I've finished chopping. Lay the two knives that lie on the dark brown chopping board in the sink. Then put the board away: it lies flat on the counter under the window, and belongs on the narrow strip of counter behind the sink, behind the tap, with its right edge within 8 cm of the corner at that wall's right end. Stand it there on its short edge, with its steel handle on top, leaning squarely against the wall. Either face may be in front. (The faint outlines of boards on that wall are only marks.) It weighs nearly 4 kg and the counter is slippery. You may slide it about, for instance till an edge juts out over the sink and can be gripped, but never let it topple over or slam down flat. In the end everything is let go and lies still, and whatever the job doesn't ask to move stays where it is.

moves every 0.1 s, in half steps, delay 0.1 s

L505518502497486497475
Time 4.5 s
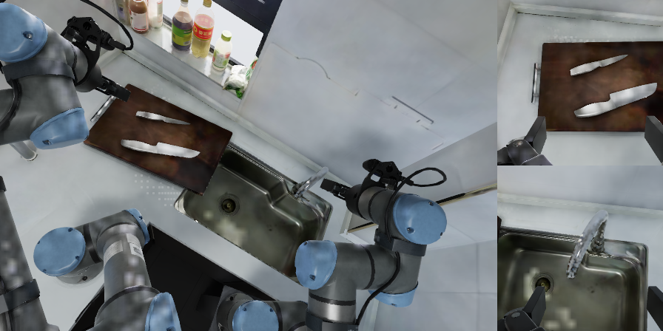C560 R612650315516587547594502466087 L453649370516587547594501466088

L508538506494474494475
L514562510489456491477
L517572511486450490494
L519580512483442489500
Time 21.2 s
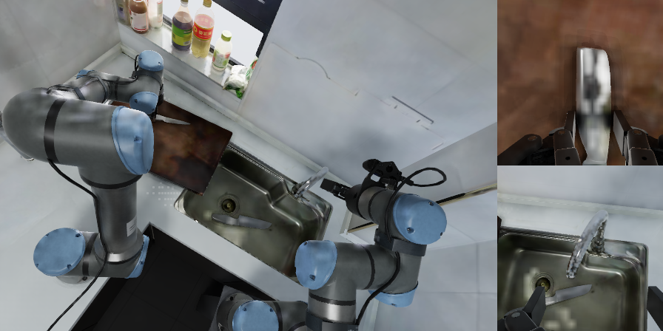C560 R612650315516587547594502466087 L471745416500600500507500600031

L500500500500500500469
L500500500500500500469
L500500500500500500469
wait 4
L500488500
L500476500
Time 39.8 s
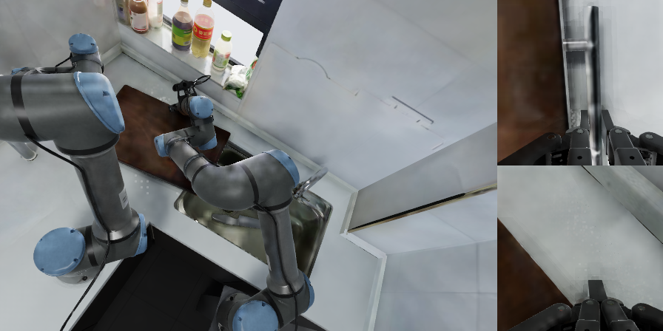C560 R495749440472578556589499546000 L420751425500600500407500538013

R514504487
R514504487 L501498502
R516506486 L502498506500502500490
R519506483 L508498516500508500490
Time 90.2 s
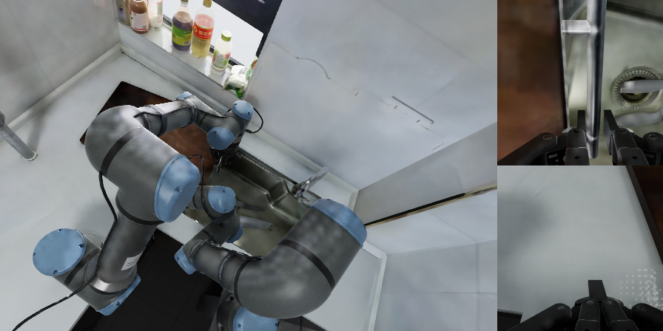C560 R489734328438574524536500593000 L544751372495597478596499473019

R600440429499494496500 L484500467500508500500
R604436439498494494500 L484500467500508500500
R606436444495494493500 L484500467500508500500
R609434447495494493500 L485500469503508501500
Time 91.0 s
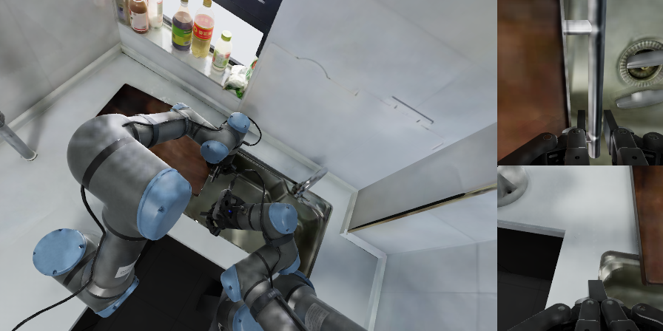C560 R530708307442580519531500595000 L538750359493598481593499463018

R595408494499514498500 L483502470511510496500
R589400513500522500500 L481502469511510496500
R584398524501526502500 L481500471511508496500
R580396534501530502500 L481500471511508496500
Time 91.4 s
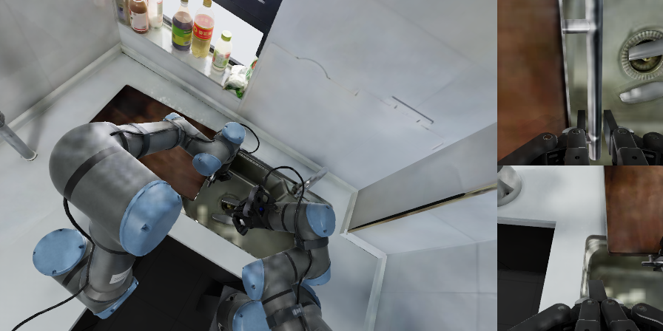C560 R546690308446580525542500591000 L536751353495599488590500457018

R578396536501530504500 L481500471513508494500
R566412532501526502500 L479502471511508494500
R556428527501522502500 L479500471511508494500
R528462514500512500500 L480500473509508495500
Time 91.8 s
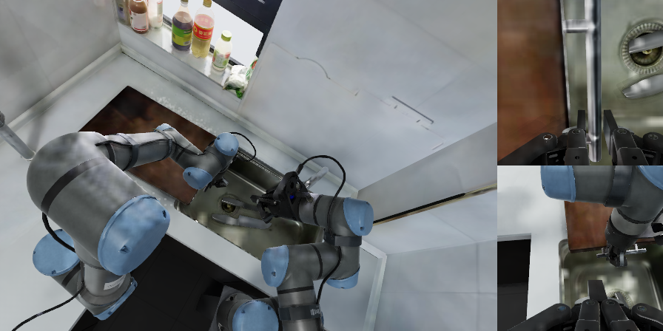C560 R559673314450579535557499582000 L532751348498600495588499453018

R513484506501506502500 L480500473508508497500
L485502480506506498500
L488502485
R497504499 L495500493
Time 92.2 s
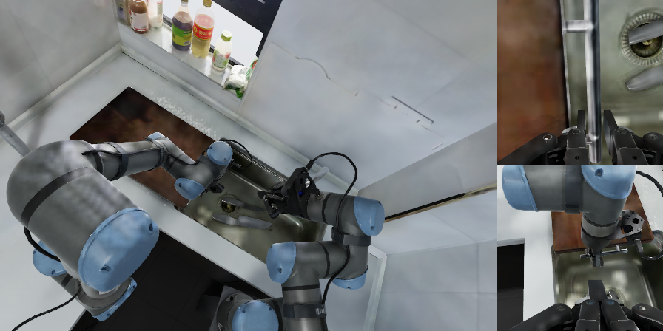C560 R561671315450578537559499581000 L530751344500600500586499449018

R497504499 L497500499
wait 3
L502502506
L506502511500496500500
L510506518
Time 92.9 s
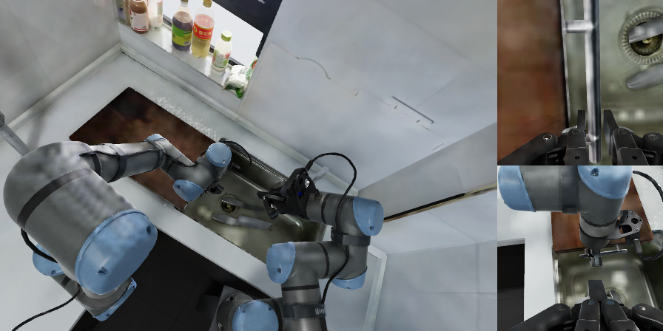C560 R561672315450579537559500581000 L530751344500600499586500449018

L511510519500494500500
L510514518
L510512516
L506510513
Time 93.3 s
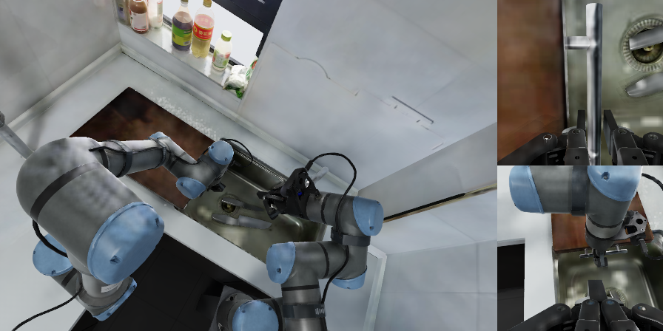C560 R561672315450579537559500581000 L531753347500600499587500451018

L505506509
L501504504
hold
hold
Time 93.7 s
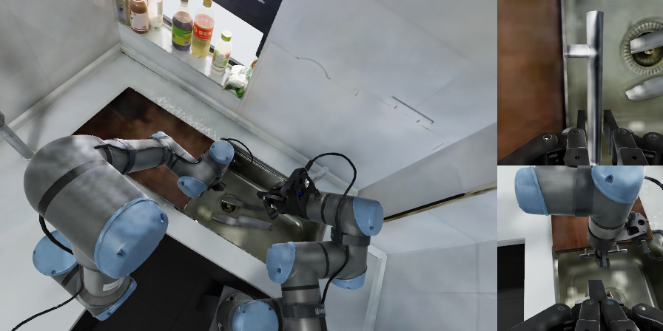C560 R561672315450579537559500581000 L532753348500600499587500451018

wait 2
L501500502502500499481
L500500500500500500481
L500500500500500500483
L502500499500500500487
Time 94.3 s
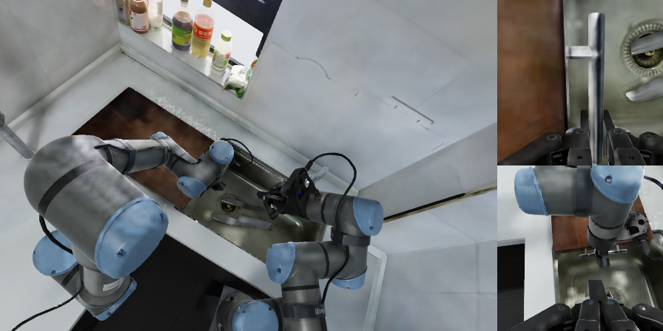C560 R561672315450579537559500581000 L532753348500600500587500451013

L502500499500500500487
L502500499500500500487
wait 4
L502490499499500498490
L504480499498500494490
L507468495497500492490
L512462498497500492490
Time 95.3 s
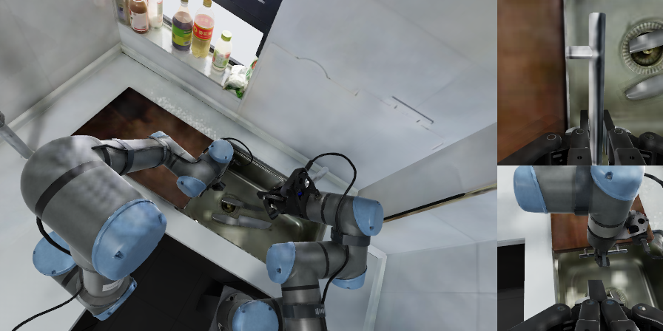C560 R561672315450579537559500581000 L532751347502600498587497452013

L515460495497500492490
L516458499497500492490
L518460496497500492490
L520460497497500492490
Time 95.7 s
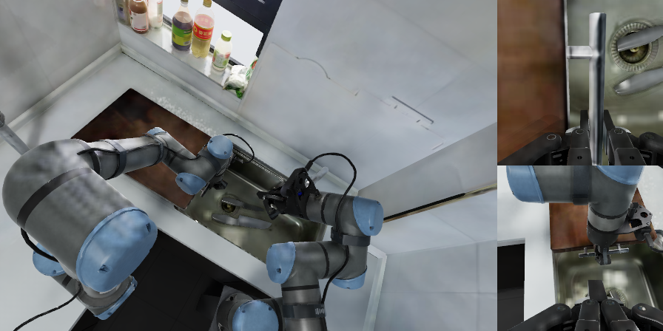C560 R561672315450579537559500581000 L534745346506600496587493452013

L520460495497500492490
L520460495499500492490
L520460495499500492490
L521460495499500492490
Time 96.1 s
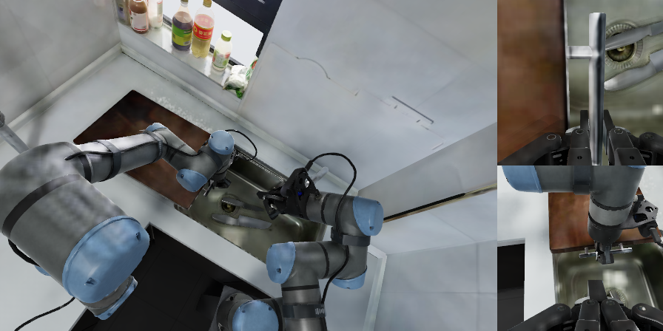C560 R561672315450579537559500581000 L536740344509599494587489452013

L523458494497500491490
L521458495497500492490
L520460495497500492490
L520460495499500492490
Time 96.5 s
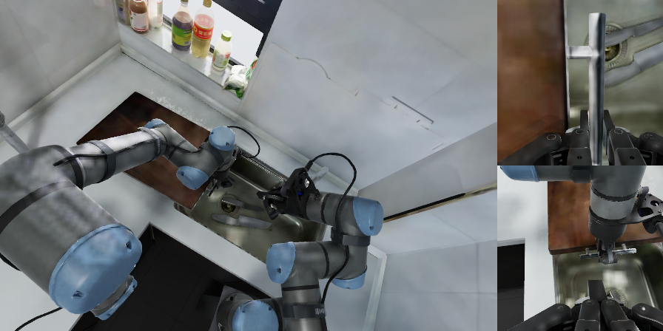C560 R561672315450579537559500581000 L539734343513599491587484452013

L519460493499500490490
L520458495497500491490
L520458495497500492490
L520458495497500492490
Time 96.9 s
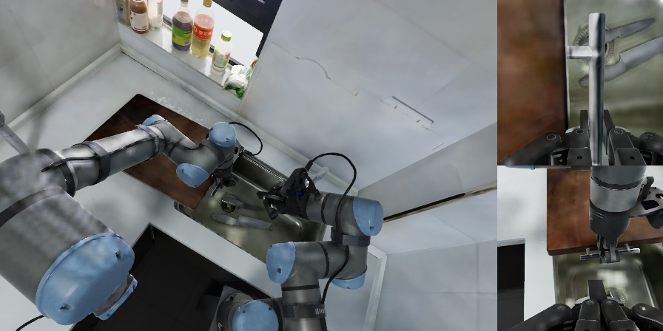C560 R561672315450579537559500581000 L542728341518598489586479453014

L520458495499500492490
L518456496499500492490
L518456496499500492490
L516456497497500491490
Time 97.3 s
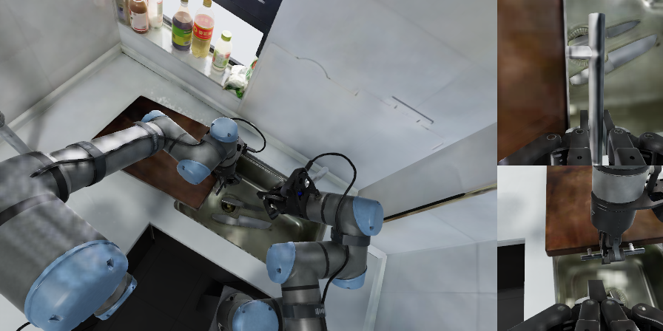C560 R561672315450579537559500581000 L544722340521597488585475453014

L518458496497500491490
L516458497497500491490
L518456496497500492490
L516454497497500491490
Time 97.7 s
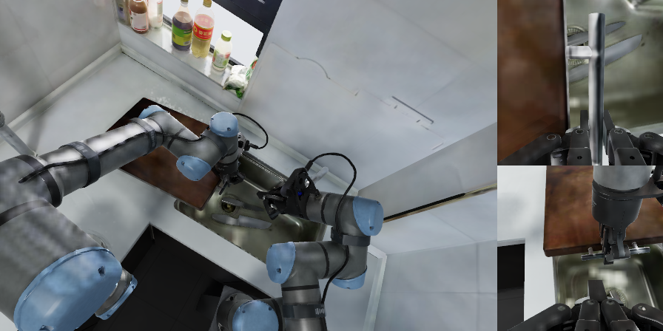C560 R561672315450579537559500581000 L547716339526595485584470454013

L514454497499500490490
L513456495499500490490
L514456497499500490490
L514454497497500491490
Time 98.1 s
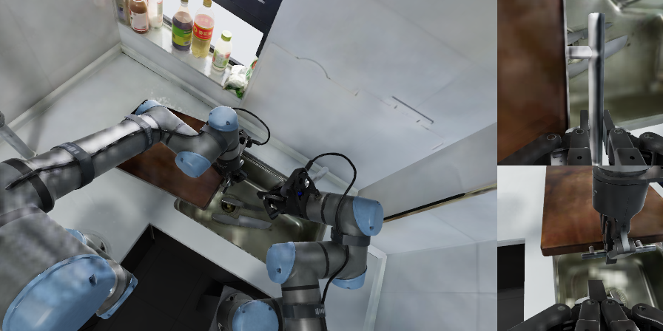C560 R561672315450579537559500581000 L548709338530594483582465455014

L512454498497500491490
L514454497497500491490
L512456498497502491490
L512454498499502490490
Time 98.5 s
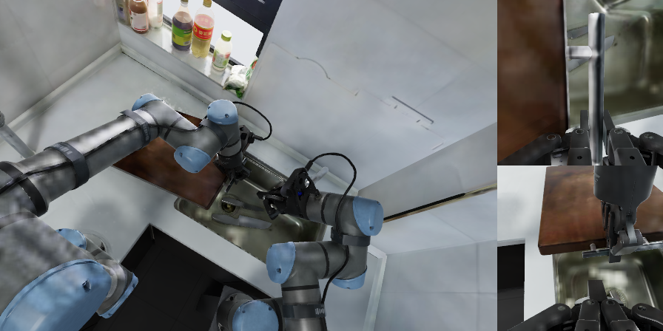C560 R561672315450579537559500581000 L550703337535592480581460456014

L512454498499500490490
L512452498499500490490
L510452499497500491490
L510452499497500491490
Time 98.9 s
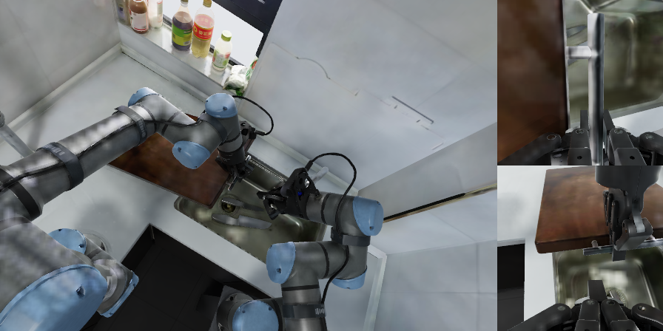C560 R561672315450579537559500581000 L551696336539589478578455457014

L508454499497500491490
L510454499497500491490
L508454497497500491490
L508452497497500491490
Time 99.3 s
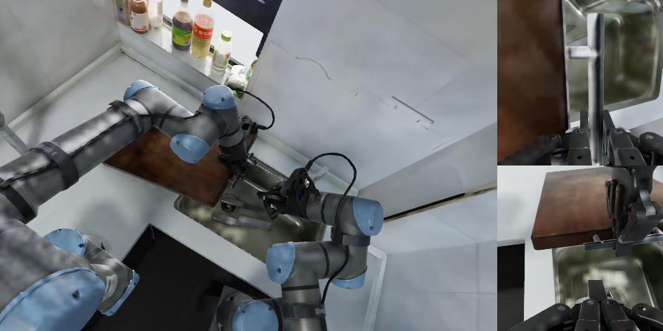C560 R561672315450579537559500581000 L552690336543587475576450459014

L506458500498500488490
L506462500498500488490
L504476501499500492490
L504486499
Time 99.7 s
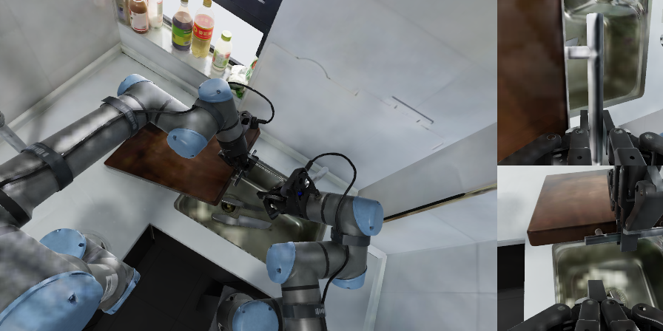C560 R561672315450579537559500581000 L553685336547584473574445460014

L504490501
L503490501
L503490501
L503492501
L503492501
L503492501
L503492501
L503492501
L503492501
L503492501
L503496501
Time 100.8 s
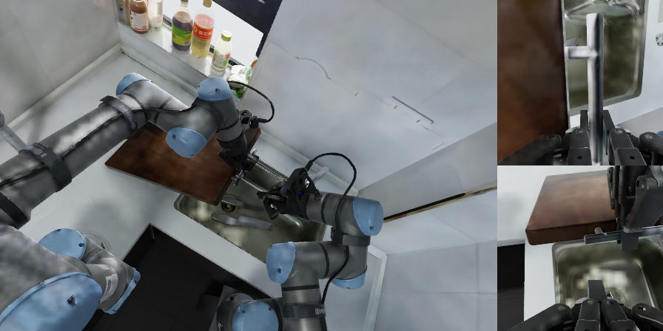C560 R561672315450579537559500581000 L553684336548584473573445460014

hold
hold
hold
R500500500500500500522 L502488499
R500500500500500500522 L501476497499500496490
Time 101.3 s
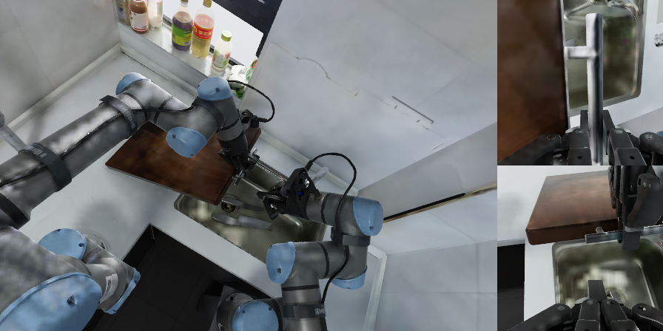C560 R561672315450579537559500581001 L553683336548584474573445459014

R500500500500500500522 L503466497496500495490
R500500500500500500510 L501464497495500491490
L502462499495500491490
L500464500495500491490
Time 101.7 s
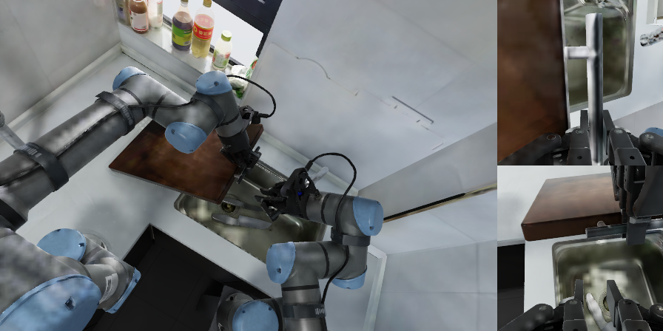C560 R561672315450579537559500581023 L553677336552581472571441461014

L500464500495500491490
L500464500495500491490
R503486503493508505500 L497462499495500491490
R506474506488514508500 L499462498495500491490
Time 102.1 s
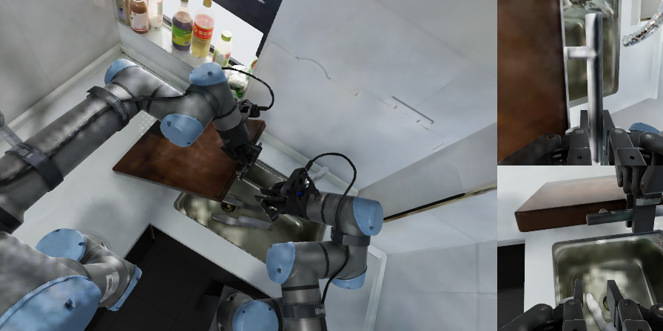C560 R561671315450579536560501580023 L554670336556577469567436463014

R511456513480524515500 L496464501495500491490
R512452515479526518500 L498464501495500491490
R512444517477530521500 L496462501495500491490
R512446517477530521500 L498462501495500491490
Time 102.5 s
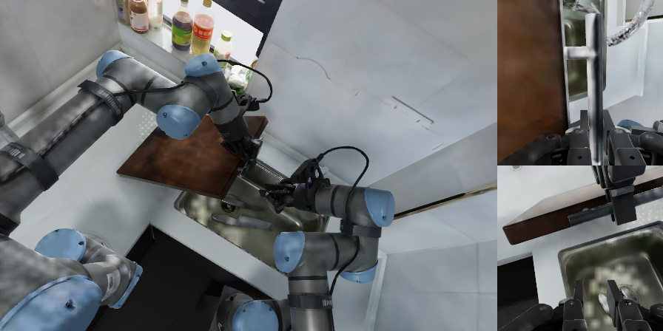C560 R562664317448578534569515571023 L553665336560573467564432465014

R514444516475532519500 L494462502495500491490
R514446516475530519500 L494464502494500489490
R514444516477530519500 L494464502494500489490
R512444517477530521500 L494464502494500489490
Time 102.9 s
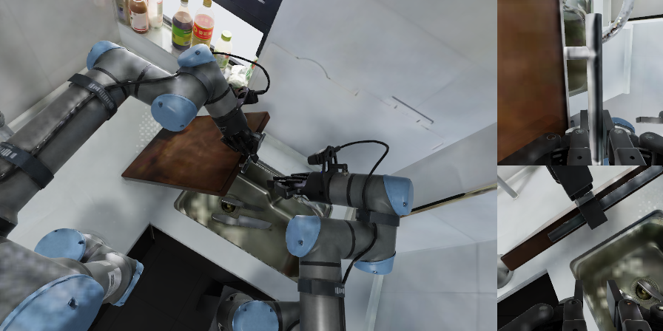C560 R565653320444576533579536550023 L552657336564568464559426467014

R512444517477532521500 L494462502494500489490
R512444517476530521500 L492462503494500489490
R514446516475530519500 L493464505494500489490
R514446516477530519500 L491464505494500489490
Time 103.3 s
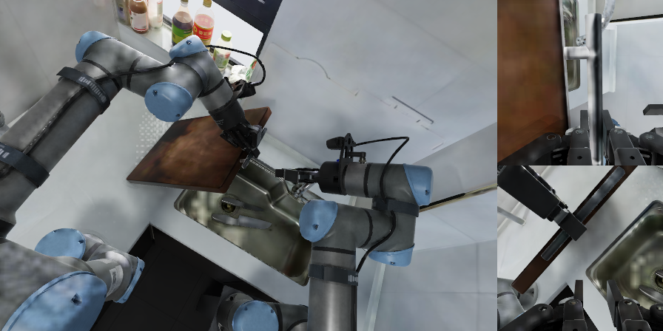C560 R567643323441574532580552528023 L551651337569562462554422470014

R514446516477532519500 L491464505494500489490
R512444517477530521500 L491464503494500487490
R511444519476530521500 L489464504494500487490
R509444520477530521500 L487466506494500487490
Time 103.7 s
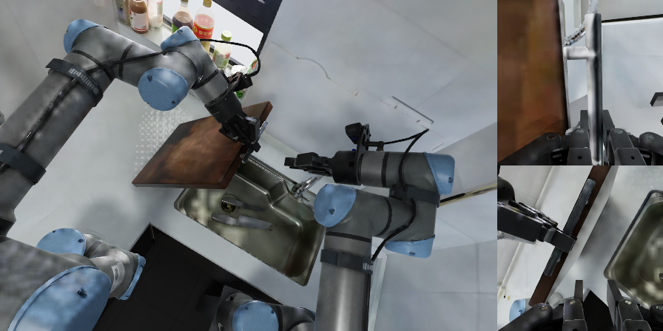C560 R569633326438571533576565504023 L549645338573555460548417473014

R502444525477530519500 L488464508492500490490
R497442528477530519500 L488468508492500488490
R483446538477528519500 L486468509492500488490
R475448543479526518500 L484470508494500487490
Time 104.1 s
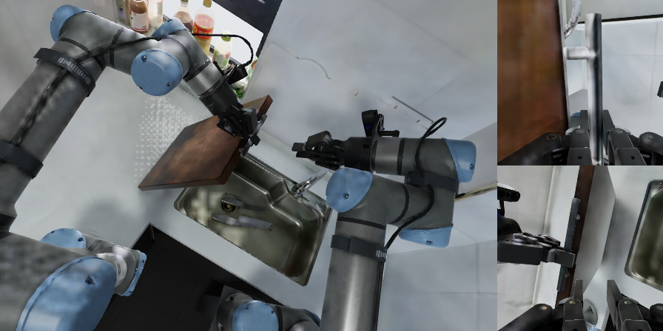C560 R569623331436569535567572480023 L547639339577548457542412476014

R461460547486520513500 L484468510494498487490
R455468547491514510500 L482470510491498486490
R450482545495506504500 L483470512491500486490
R452486544 L481472513491500486490
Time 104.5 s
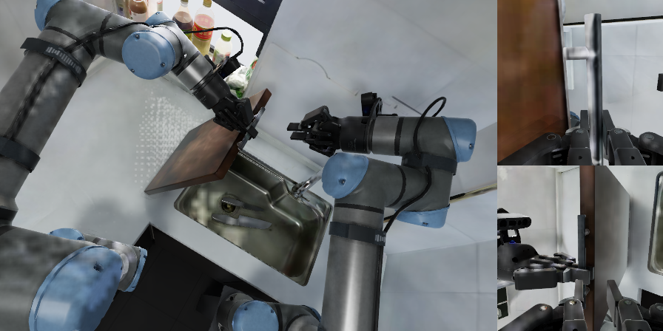C560 R561617339435567536559574468023 L543633341580540456534408481014

R451492542 L481474513491500486490
R451492540 L479476512491500486490
R457494534 L481478511492500488490
R466494529 L482482510494500489490
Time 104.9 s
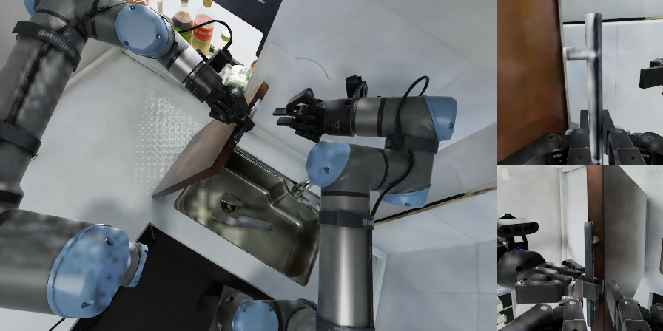C560 R552616346435567535559574468023 L540628343583531454526405485014

R481496517 L490490508495500493490
R492498507 L495496504
hold
hold
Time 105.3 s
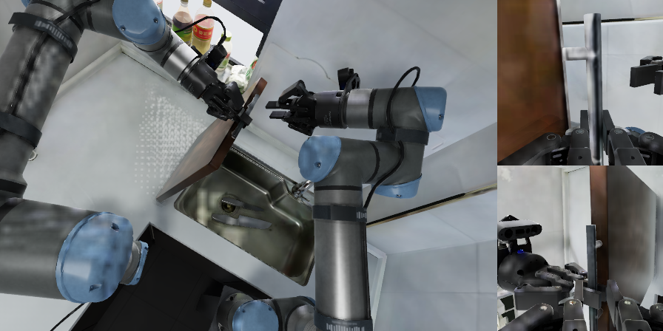C560 R550616348435567535559574468023 L539627344584527453523404486014

hold
R489508506
R481520511501498502500
R466536518501494502500
R463542521501492502500
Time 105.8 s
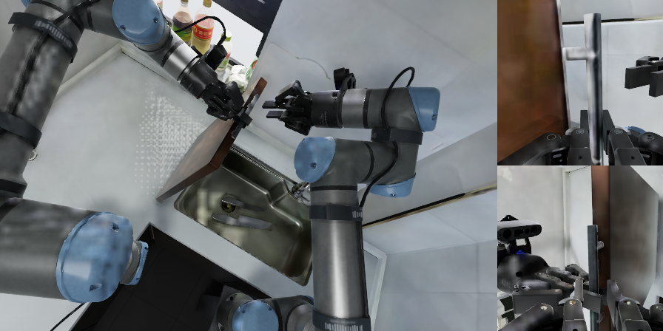C560 R547619350434567535559575469023 L539627344584527453523404486014

R463540521500492500500
R468534517
R473528514
R477524512
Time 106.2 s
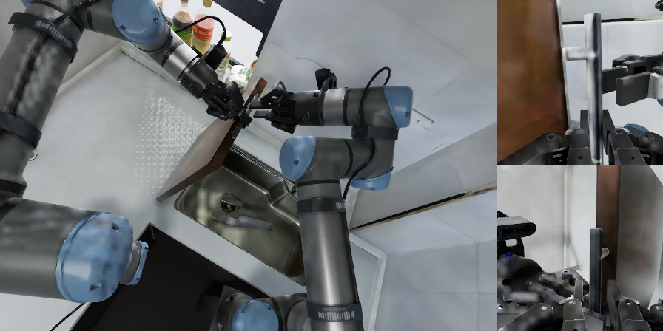C560 R540625353433566533560575471023 L539627344584527453523404486014

R484518510
R487514506
R493510505
R496506501
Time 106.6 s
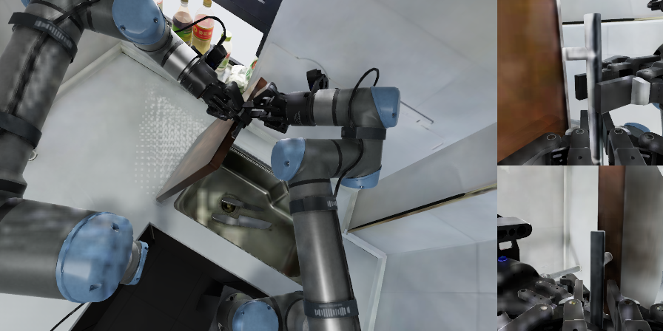C560 R538627354433566533560575471023 L539627344584527453523404486014

hold
hold
hold
hold
R500500500500500500477 L500500500498500501514
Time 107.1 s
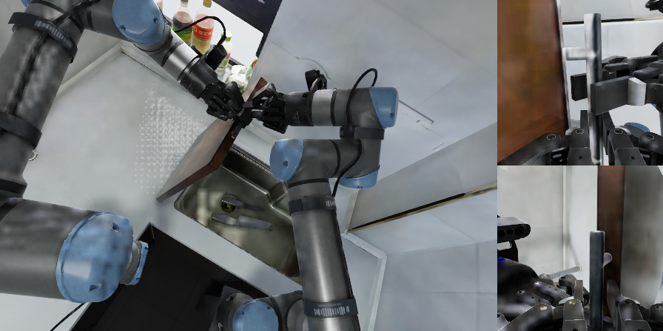C560 R538628354433567533560575471023 L539627344584527453523404486014

R500500500500500500477 L500498500
R500500500500500500477
R498498501500500500488 L499502498498500501494
R498498501500500500487 L497506499496500501490
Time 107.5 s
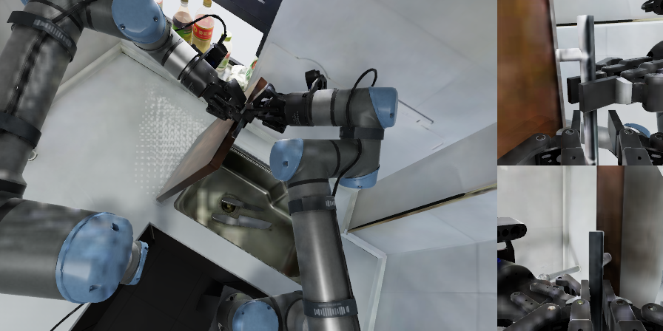C560 R538628354433567533560575471013 L539625344584527454523404486026

R498498501500500500487 L497506499496500501490
L499502498
L501502497
L501502497
L499502498
L499502498
L499502498
L501502497
L501502497
L501502497
L499502498
L499502498
L497502499
L494500500
L483496506
